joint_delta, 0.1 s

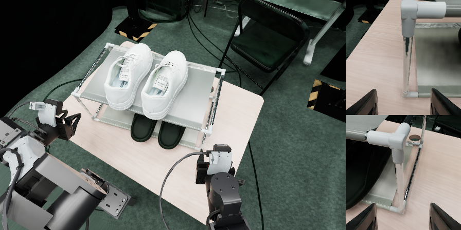R joints 39 57 20 11 10 5, 269 -45 149, 79 44 -42, 48 -88 0, 51. L joints 86 62 29 -26 58 54, 158 439 141, 87 21 -45, 24 -97 0, 51. Camera 66 -26 713, 41 23 -88, 49 -87 0

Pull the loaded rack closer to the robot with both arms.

R510475497466517506501 L515490516445521533501
